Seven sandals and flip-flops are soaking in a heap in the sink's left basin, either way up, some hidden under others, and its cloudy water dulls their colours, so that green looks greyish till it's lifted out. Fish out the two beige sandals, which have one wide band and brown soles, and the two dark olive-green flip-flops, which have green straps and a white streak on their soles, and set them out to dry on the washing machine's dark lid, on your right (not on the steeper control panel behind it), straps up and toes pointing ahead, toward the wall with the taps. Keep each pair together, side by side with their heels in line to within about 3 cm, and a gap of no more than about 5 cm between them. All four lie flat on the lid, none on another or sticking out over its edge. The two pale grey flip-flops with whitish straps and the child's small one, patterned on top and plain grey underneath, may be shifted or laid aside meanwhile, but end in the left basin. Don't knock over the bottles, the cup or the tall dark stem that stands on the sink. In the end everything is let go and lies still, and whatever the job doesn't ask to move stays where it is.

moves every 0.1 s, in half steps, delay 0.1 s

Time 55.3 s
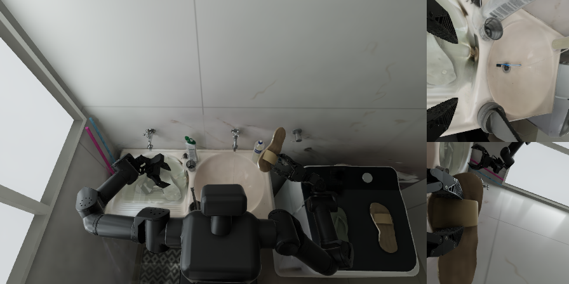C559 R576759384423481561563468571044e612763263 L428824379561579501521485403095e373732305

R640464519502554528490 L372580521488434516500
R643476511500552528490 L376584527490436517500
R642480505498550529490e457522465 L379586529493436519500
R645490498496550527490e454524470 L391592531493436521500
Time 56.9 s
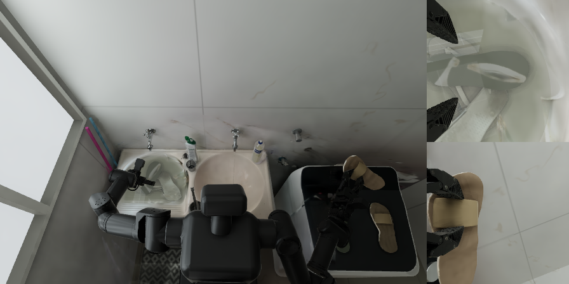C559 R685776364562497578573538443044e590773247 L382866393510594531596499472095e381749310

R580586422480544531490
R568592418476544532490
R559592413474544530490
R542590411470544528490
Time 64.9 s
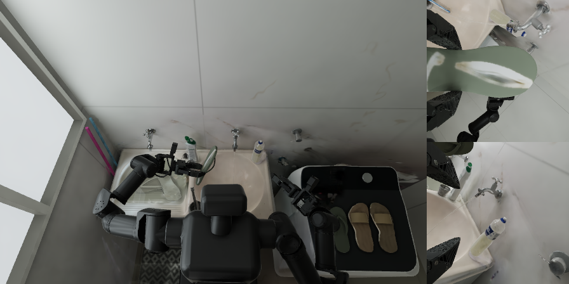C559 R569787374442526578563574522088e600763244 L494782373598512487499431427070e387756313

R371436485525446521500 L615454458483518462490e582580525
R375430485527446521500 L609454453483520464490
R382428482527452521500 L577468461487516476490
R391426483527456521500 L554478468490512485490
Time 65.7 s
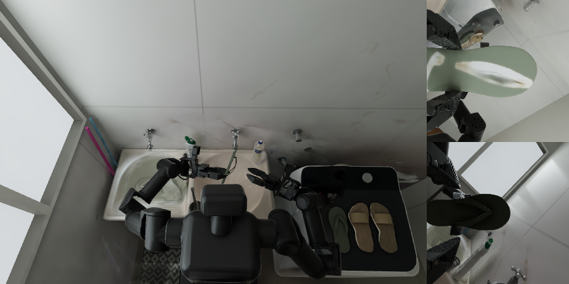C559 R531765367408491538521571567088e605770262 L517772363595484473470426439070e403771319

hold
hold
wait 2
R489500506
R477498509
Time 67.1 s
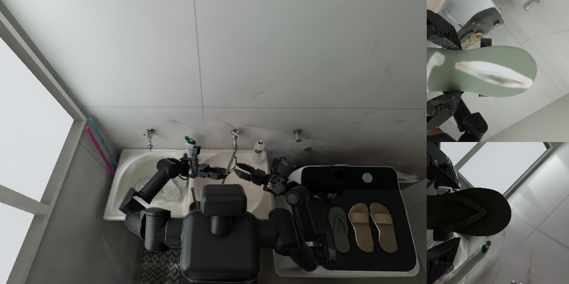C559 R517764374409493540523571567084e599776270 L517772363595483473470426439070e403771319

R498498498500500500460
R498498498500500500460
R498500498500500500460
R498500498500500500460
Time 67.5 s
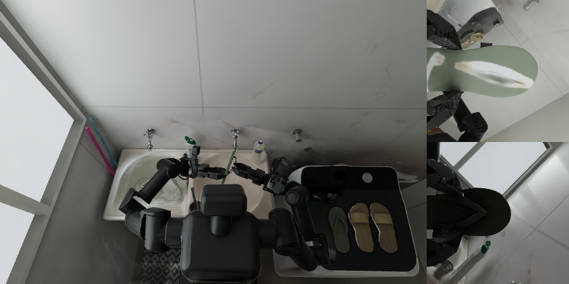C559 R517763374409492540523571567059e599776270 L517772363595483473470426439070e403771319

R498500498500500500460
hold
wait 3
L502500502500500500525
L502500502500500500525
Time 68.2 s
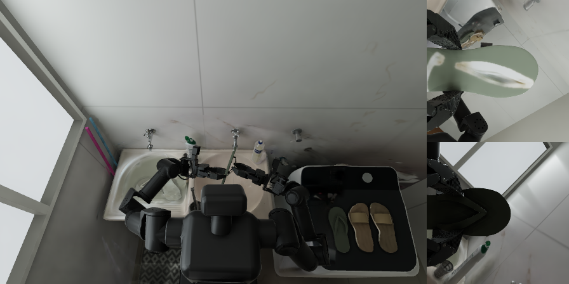C559 R517763374409493540524571567059e599776270 L517772363595483473470426439071e403771319

L500500502500500500522
L496502501500498502512
hold
hold
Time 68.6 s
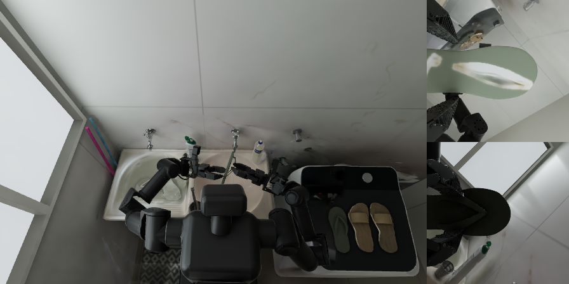C559 R516764373409493540523571567059e599776270 L517772363595484473471426439095e403771319

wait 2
L498502502
L494502503
R516508496499500496490 L473504510
R529518492499502490490 L454508518
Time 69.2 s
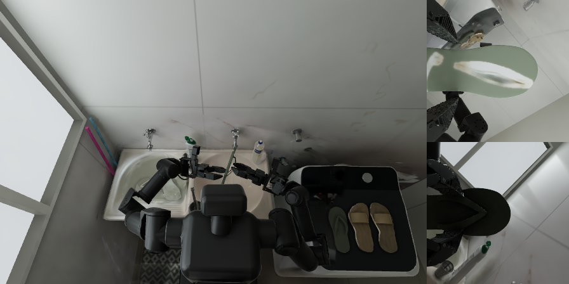C559 R517764373409493540523571567059e601775269 L515772363595483473470427439095e402770319

R564542483495504478490 L436510535
R589558472492506469490 L426508546
R610570465489508461490 L427504556
R617574456486508459490 L433502558
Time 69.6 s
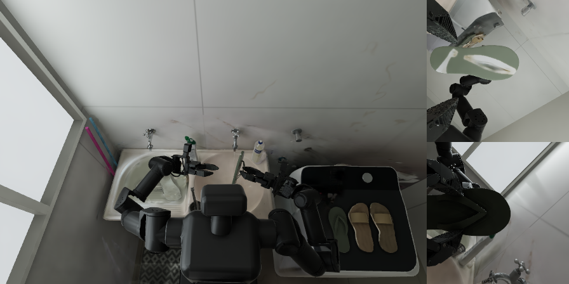C559 R534773369411511544539568562059e607768262 L501773370595483473470426439095e399766320

R623574451484510460490e524442438 L452500545
R620572447482510460490e514448442 L468502531
R622566445480512460490 L486500514e507502507
R621564443478512461490 L495502505e506506501
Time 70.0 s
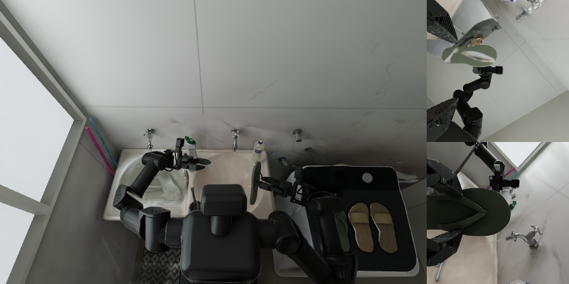C559 R558787359421540547561560551059e611756251 L494774377595485473471426439095e398764323

R623560441478512459490
R623556441478512459490
R623552439477512461490
R623550439475512463490
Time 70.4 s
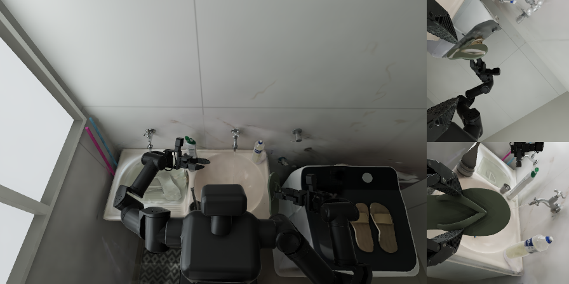C559 R584798348441567545581547536059e613746243 L494773377595484474471426439095e399764322

R625548439475514463490
R627548438475514463490
R627548438475516465490
R627548438473516465490
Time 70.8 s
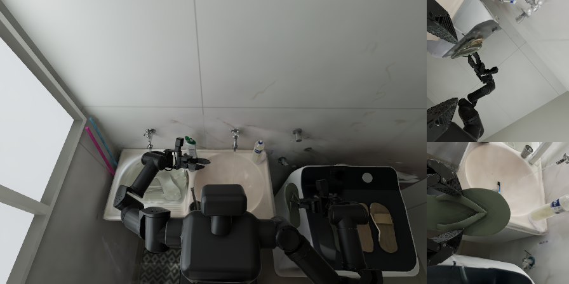C559 R609808336465586537593530520059e615738240 L494773377595484474471426439095e399764322

R624548435473516467490
R622546433473516467490
R613546428474518471490
R604546431474516473490
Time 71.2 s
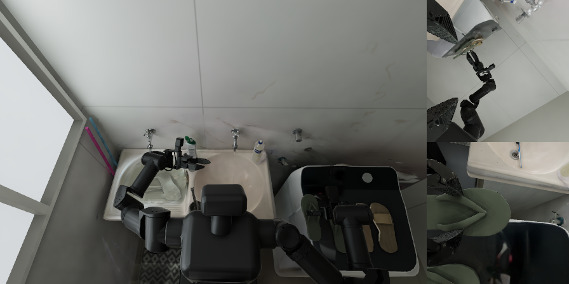C559 R633817323489597523599510505059e617733241 L494773377595484474471426439095e399764322

R574536448479512481490
R548524465486508488490
R524510485495504495490e509482507
R511502494e506482503
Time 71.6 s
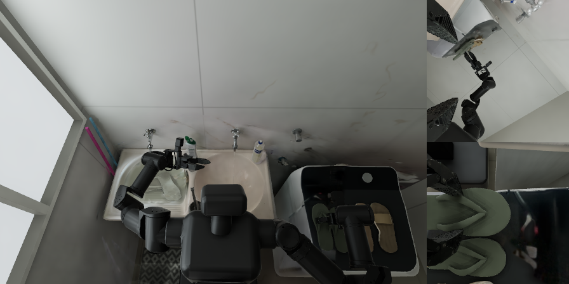C559 R644823316499599514600501497059e618732242 L494773377595484474471426439095e399764322

R507500495
R506500499
R504500501
hold
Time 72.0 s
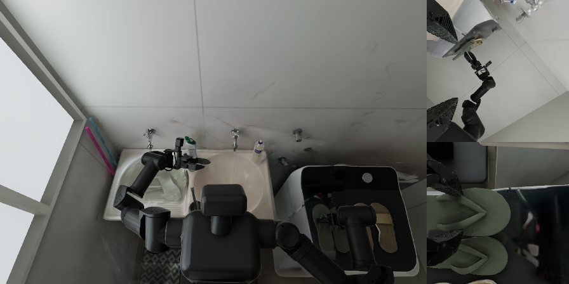C559 R645822315500599513600501498059e619731242 L494773377595484474471426439095e399764322

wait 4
R500510500
R500522500502500498490
R500540502504500497490
R498554500506500499490
R497552496e495506497
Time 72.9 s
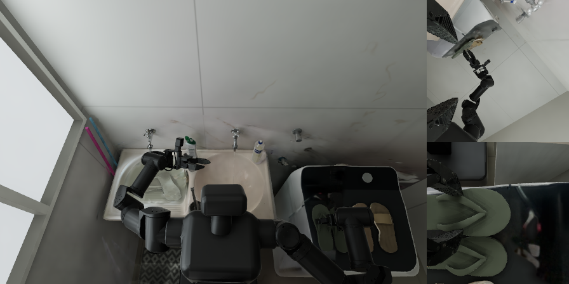C559 R645829316502599516600499498059e618732242 L494773377595484474471426439095e399764322

R497546494e498506500
R497532496
R498520500
R499506504
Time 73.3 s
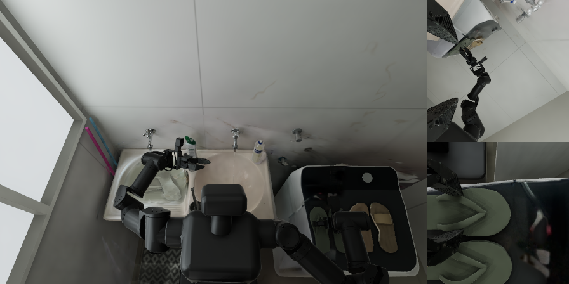C559 R645836315501599516600499498059e618734242 L494773377595484474471426439095e399764322

hold
hold
hold
R498500502502500500519
R498500502502500500519
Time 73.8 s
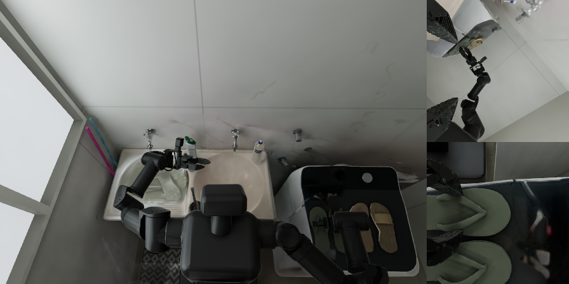C559 R645837315501599516600499498060e618734242 L494773377595484474471426439095e399764322

R498500500502500500517
R500500500500500500508
hold
hold
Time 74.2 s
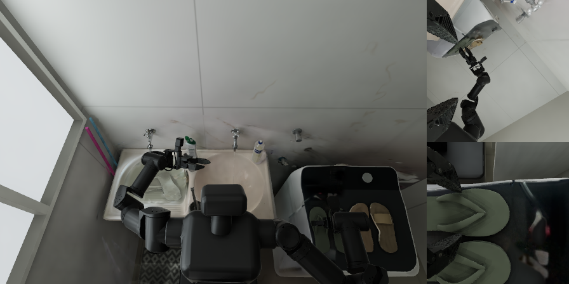C559 R645836315501599517600499498077e618734242 L494773377595484474471426439095e399764322

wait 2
R500490498
R499480496
R497454494500500500515
R497432490500500500515
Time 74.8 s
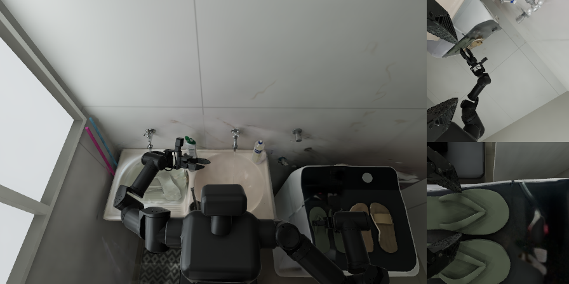C559 R645832315501599516600499497079e617732241 L494773377595484474471426439095e399764322

R501416492502500500515
R501410490500500500508
R501430492
R501450496
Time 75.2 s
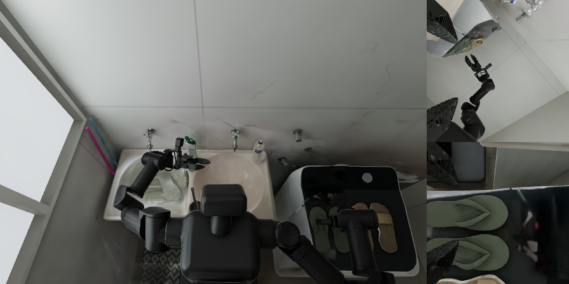C559 R645816313501599517600499497094e617727238 L494773377595484474471426439095e399764322

R499476496e499476494
R500492498e501482496
hold
hold
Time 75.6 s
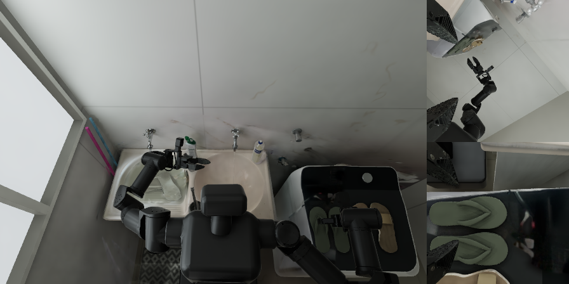C559 R645813313501599516600499497094e617724237 L494773377595484474471426439095e399764322

hold
hold
hold
hold
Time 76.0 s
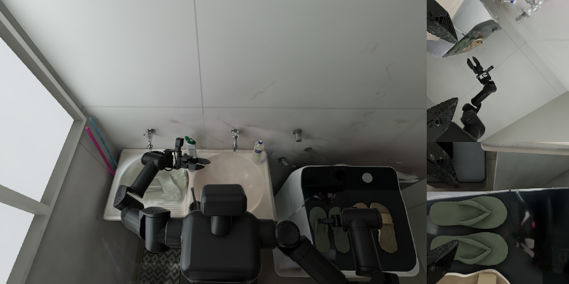C559 R645813313501599516600499497094e617724237 L494773377595484474471426439095e399764322

hold
hold
hold
hold
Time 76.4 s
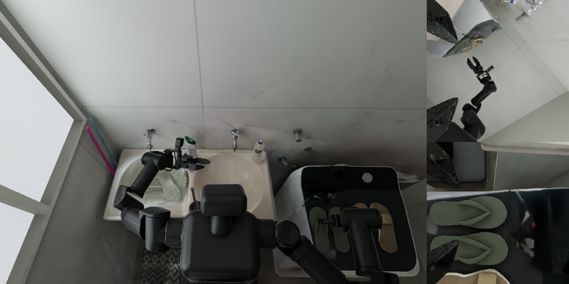C559 R645813313501599516600499497094e617724237 L494773377595484474471426439095e399764322

hold
hold
hold
hold
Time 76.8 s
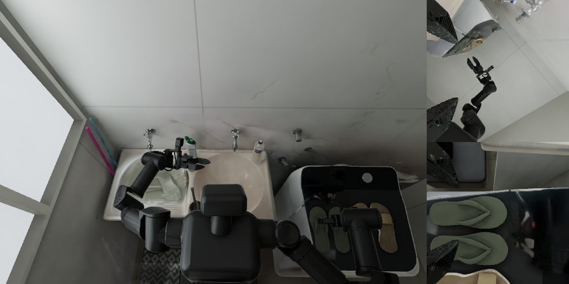C559 R645813313501599516600499497094e617724237 L494773377595484474471426439095e399764322

done
